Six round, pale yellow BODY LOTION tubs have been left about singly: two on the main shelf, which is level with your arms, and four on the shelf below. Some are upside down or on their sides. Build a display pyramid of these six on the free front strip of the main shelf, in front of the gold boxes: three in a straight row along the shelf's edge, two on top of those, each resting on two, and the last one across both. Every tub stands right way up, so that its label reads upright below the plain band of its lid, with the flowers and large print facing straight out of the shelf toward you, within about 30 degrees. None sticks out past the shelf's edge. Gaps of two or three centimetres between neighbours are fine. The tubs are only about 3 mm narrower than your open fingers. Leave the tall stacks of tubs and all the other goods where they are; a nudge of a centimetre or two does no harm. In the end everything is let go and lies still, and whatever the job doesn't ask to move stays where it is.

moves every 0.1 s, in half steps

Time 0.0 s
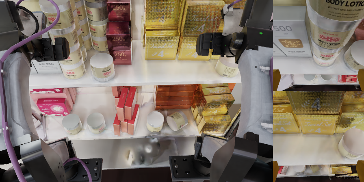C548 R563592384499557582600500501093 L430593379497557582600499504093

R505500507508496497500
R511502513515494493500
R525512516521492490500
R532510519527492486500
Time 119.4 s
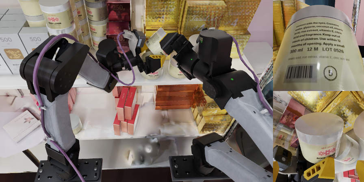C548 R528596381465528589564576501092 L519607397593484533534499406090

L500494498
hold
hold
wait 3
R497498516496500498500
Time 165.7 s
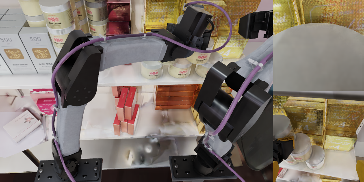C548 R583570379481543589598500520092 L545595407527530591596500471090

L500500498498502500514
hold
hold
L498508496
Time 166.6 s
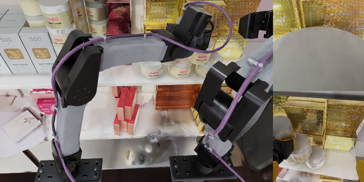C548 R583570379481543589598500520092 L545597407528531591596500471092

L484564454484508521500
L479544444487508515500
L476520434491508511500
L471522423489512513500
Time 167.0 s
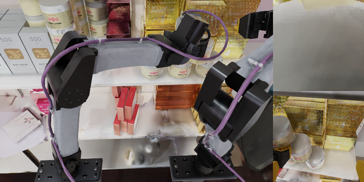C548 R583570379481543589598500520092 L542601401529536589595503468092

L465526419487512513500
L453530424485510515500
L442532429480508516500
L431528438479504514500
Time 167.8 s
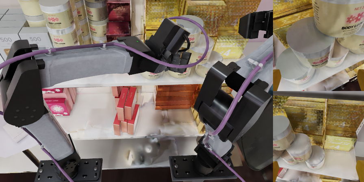C548 R583570379481543589598500520092 L524602384530550581592505462092

L405534461475496512500
L405540463475496514500
L403544461473496514500
L405542463473496514500
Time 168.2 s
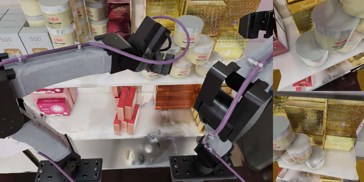C548 R583570379481543589598500520092 L511604381527558577593505464092

L405540463473496512500
L405538465475496512500
L405536463475496510500
L407536464475496510500
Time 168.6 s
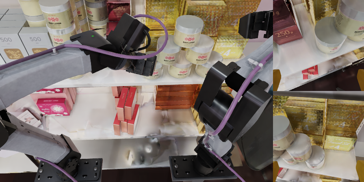C548 R583570379481543589598500520092 L496605378523564573595502468092

L413534464477496510500
L437534468481500510500
L446532473483500511500
L454530476485500509500
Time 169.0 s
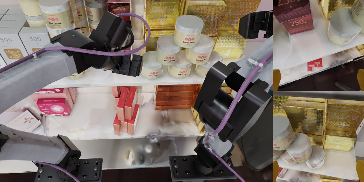C548 R583570379481543589598500520092 L486605376520568570596500473092

L454528480485498509500
L460524480487500507500
L457514486493496505500
L454506494496494504500
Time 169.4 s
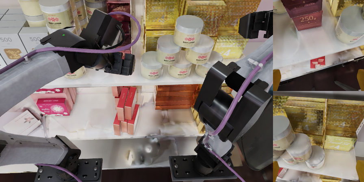C548 R583570379481543589598500520092 L480604376518569570597498477092

L464508493498496504500
L479514490495500506500
L493518487493504507500
L495522488493504507500
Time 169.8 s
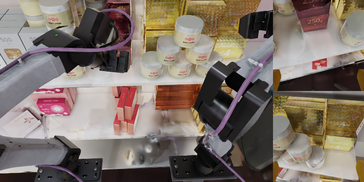C548 R583570379481543589598500520092 L477603377517568572598497480092

L495522488493504507500
L495522488493504507500
L495518488493504507500
L497512492495502506500
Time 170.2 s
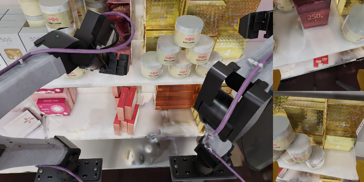C548 R583570379481543589598500520092 L477605376515570570598499479092

L499506494
hold
hold
hold
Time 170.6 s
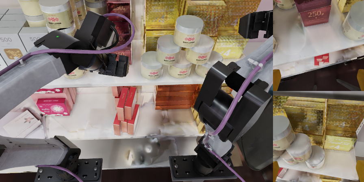C548 R583570379481543589598500520092 L476606375515571569598500479092

hold
hold
hold
hold
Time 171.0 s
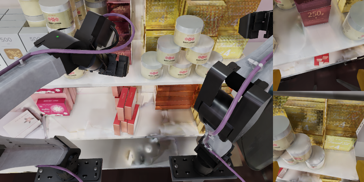C548 R583570379481543589598500520092 L476606375515571569598500479092

hold
hold
hold
hold
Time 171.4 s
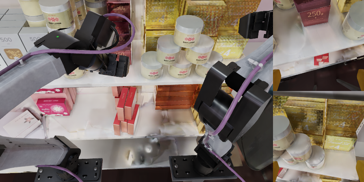C548 R583570379481543589598500520092 L476606375515571569598500479092

hold
hold
hold
hold
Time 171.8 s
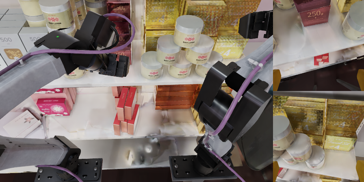C548 R583570379481543589598500520092 L476606375515571569598500479092

done
